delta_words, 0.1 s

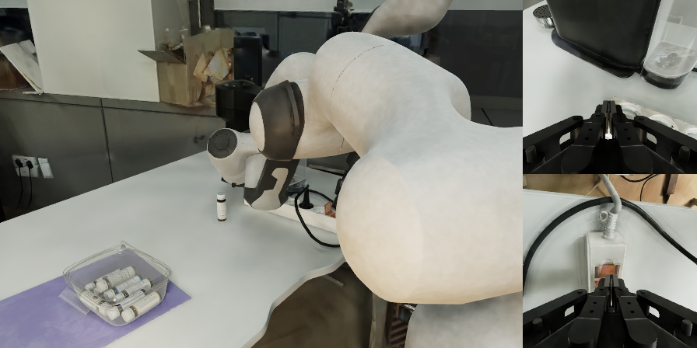R 196 480 984, -40 91 0, -51 -23 -83, 1. L -39 494 1127, 14 63 76, 98 1 -19, 2. Camera 555, 0 38 93, 100 0 0

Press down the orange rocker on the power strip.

R left 4 down 9 near 2 tipnear 1 tipleft 1 close 1 L left 1 down 8 near 4 tipaway 0 open 1
